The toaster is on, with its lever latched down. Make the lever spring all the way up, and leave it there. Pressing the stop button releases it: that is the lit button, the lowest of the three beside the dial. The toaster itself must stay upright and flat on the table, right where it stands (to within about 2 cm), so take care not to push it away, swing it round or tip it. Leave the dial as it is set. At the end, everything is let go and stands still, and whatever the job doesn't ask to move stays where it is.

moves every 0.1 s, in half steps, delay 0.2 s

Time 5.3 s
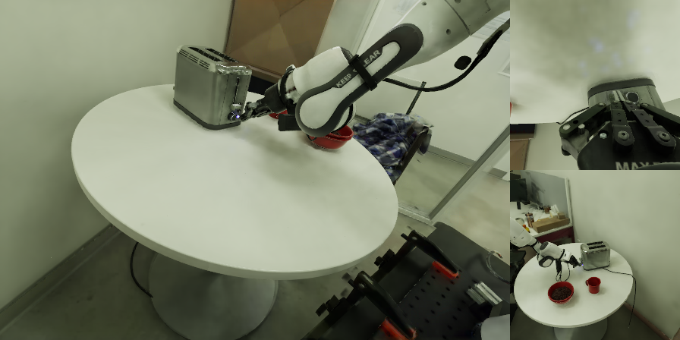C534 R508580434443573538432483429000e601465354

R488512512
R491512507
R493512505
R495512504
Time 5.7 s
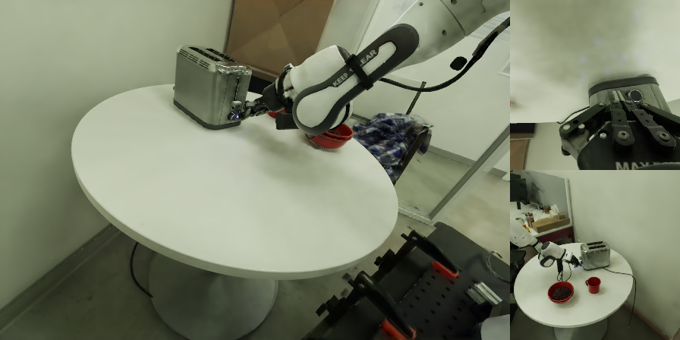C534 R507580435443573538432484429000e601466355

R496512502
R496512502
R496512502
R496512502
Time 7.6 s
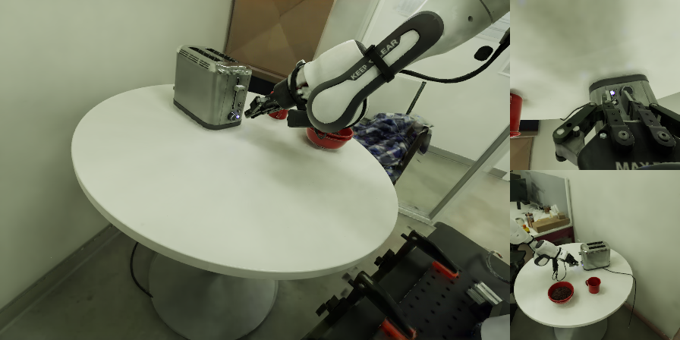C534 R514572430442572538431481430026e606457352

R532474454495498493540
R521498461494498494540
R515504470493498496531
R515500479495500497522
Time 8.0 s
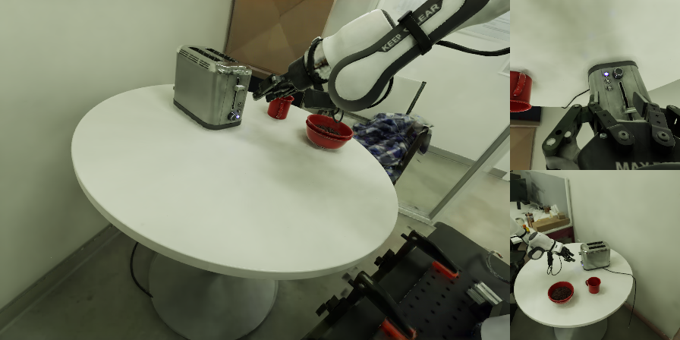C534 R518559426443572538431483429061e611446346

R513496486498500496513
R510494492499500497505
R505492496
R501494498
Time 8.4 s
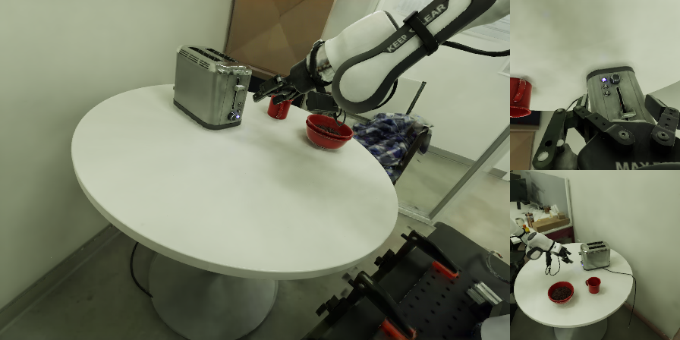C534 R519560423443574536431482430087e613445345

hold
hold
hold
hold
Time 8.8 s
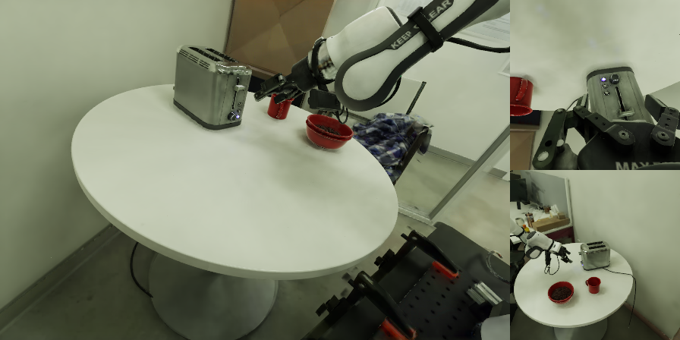C534 R520559423444574536431483430087e613443344

hold
hold
hold
hold
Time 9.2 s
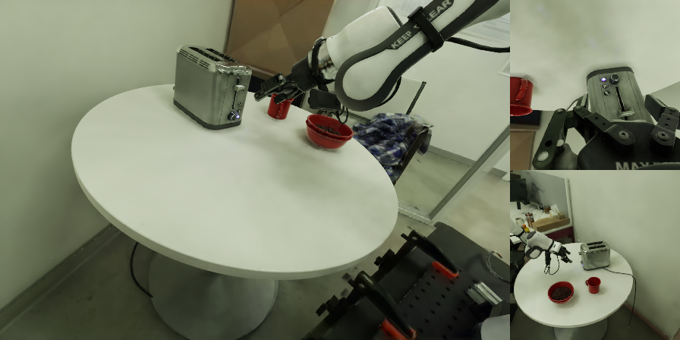C534 R520559423444574536431483430087e613443344

hold
hold
hold
hold
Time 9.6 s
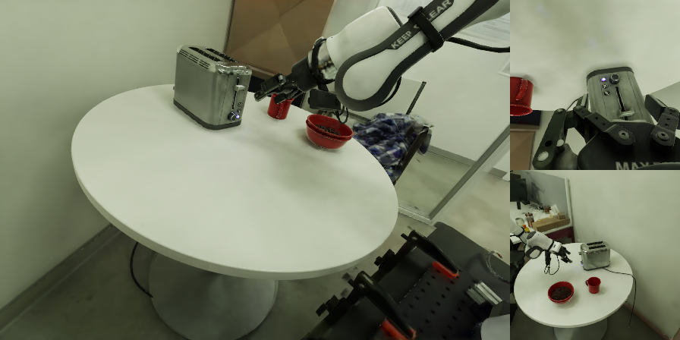C534 R520559423444574536431483430087e613443344

hold
hold
hold
hold
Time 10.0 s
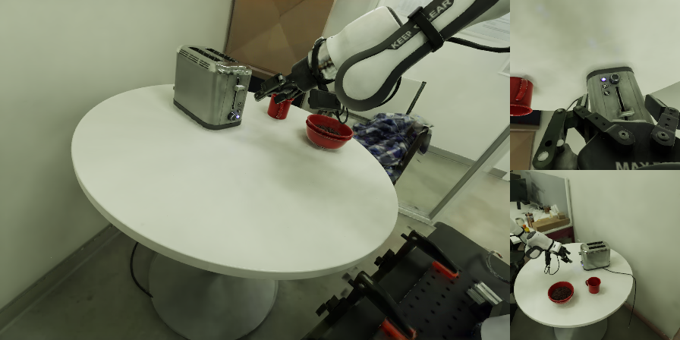C534 R520559423444574536431483430087e613443344

done
